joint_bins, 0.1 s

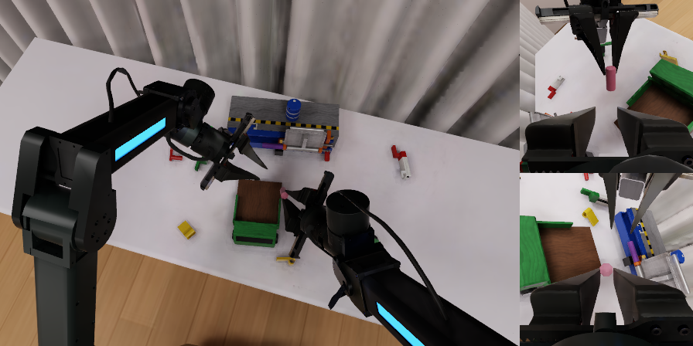R joints 26 106 43 25 -15 123, 375 -5 125, 56 59 -58, 80 -20 57, 13. L joints -7 135 97 -54 57 -50, 414 59 131, -11 -84 -53, -74 43 -53, 23. Camera 149 6 763, 38 7 -92, 20 -98 0

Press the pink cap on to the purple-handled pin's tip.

124 125 129 118 122 97 0 129 126 125 135 128 149 71
